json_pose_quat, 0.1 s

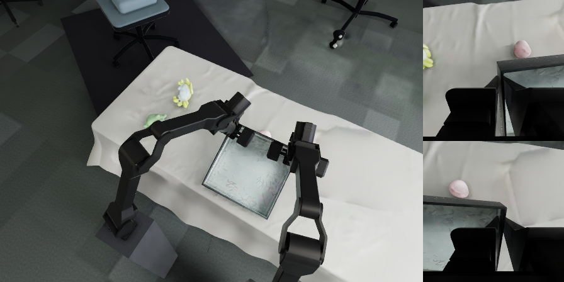R 470 -152 142, 48 -1 -88, 8 -100 5, 4. L 471 99 144, 48 -1 -88, -10 -99 -4, 4. Camera -52 -110 996, 45 25 -86, 49 -87 0
{"right": {"position": [0.470, -0.152, 0.142], "rotation": [0.015, 0.968, 0.044, 0.247], "gripper": 0.004}, "left": {"position": [0.471, 0.099, 0.144], "rotation": [0.007, -0.967, 0.056, -0.248], "gripper": 0.004}}

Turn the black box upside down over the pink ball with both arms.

{"right": {"position": [0.472, -0.149, 0.155], "rotation": [0.016, 0.961, 0.044, 0.272], "gripper": 0.000}, "left": {"position": [0.472, 0.103, 0.158], "rotation": [0.009, -0.961, 0.054, -0.272], "gripper": 0.000}}
